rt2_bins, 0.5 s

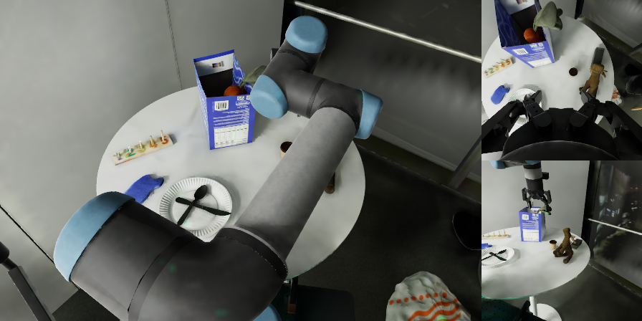R 489 4 296, 33 11 -94, 19 -98 -5, 85. Camera -202 -4 870, 66 11 -75, 17 -99 0

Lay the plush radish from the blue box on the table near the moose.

0 181 141 125 80 84 233 0
